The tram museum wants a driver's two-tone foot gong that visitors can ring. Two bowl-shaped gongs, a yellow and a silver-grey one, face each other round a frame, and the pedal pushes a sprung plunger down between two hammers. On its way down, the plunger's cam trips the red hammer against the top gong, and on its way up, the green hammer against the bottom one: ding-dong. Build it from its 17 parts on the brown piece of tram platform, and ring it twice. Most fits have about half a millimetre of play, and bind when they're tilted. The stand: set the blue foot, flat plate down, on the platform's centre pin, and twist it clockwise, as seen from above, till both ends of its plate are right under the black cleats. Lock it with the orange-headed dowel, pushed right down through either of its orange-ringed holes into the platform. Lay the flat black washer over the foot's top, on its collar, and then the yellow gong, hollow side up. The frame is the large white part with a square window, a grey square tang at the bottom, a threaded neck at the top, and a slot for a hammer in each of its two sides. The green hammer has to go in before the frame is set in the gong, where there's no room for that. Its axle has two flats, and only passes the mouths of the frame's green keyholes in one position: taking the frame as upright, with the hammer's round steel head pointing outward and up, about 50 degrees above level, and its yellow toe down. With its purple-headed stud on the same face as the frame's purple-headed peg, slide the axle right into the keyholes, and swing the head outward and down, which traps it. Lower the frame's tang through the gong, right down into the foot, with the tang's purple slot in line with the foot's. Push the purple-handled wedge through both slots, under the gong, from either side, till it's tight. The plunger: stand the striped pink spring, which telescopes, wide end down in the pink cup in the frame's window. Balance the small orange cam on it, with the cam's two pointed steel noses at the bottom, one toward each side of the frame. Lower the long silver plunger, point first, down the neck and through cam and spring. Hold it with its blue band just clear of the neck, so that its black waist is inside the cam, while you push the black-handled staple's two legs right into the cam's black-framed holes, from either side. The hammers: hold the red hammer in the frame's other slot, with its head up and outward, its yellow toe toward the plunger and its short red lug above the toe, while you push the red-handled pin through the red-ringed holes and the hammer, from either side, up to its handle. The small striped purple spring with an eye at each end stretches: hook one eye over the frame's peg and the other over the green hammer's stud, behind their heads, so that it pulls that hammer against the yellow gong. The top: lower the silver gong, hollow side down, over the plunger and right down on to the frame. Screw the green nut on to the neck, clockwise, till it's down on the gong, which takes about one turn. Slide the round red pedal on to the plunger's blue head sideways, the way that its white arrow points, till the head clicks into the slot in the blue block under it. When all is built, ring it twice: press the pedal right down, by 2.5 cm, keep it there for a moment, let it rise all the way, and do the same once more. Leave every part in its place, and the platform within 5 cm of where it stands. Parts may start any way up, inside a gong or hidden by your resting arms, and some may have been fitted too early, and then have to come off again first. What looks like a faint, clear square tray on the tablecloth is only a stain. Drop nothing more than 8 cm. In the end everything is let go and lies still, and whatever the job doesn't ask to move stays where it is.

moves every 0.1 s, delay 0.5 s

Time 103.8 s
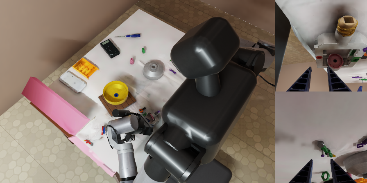C560 R568782471453587514463495407032e642704409 L519781359545583533440500580029e498730270

R497513501
R496514500500501501500
R497508500
R498506499
R497506500
R497508499501500500500
R497507500
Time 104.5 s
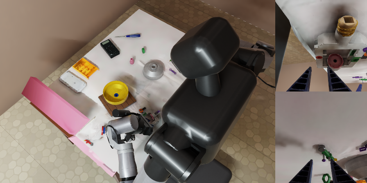C560 R567785472452587515461495408032e641705409 L519781359545583533440500580029e498730270

R498505499
R498505500
R497506500
R498505499
